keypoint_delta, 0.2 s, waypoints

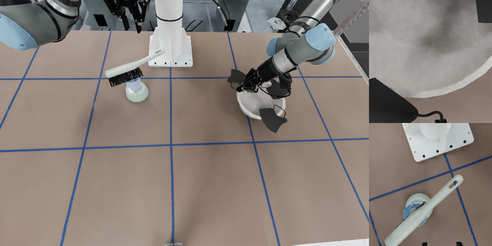R -150 331 486, 0 100 0, 96 0 -29, 39. L 281 565 432, -48 88 1, -20 -10 -97, 5. Camera 703, 4 91 41, 100 -5 0

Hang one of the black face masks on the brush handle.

R500500500496500501504500499 L431474556454462487458473472
